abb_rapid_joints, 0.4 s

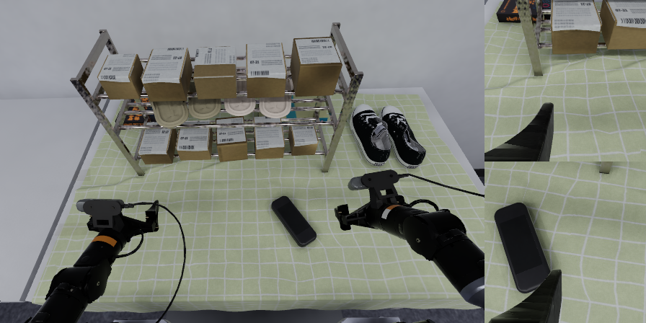R joints 9 60 -38 1 38 0, 263 -254 169, 54 9 -84, 17 -99 0, 99. L joints -4 48 -17 -5 0 5, 274 290 175, 88 -3 -47, -3 -100 0, 99. Camera -5 7 749, 58 3 -82, 0 -100 -3
T_ROB_R: MoveAbsJ [9.3,60.0,-38.2,1.1,38.2,-0.2], vmax, fine, tool0;
T_ROB_R: g_MoveTo 99.2;
T_ROB_L: MoveAbsJ [-3.5,48.2,-16.8,-4.8,-0.2,4.5], vmax, fine, tool0;
T_ROB_L: g_MoveTo 98.8;

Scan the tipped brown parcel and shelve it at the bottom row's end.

T_ROB_R: MoveAbsJ [8.5,58.1,-36.6,0.8,36.6,0.0], vmax, fine, tool0;
T_ROB_R: g_MoveTo 99.8;
T_ROB_L: MoveAbsJ [-4.4,45.7,-16.1,-4.9,3.9,4.7], vmax, fine, tool0;
T_ROB_L: g_MoveTo 99.3;
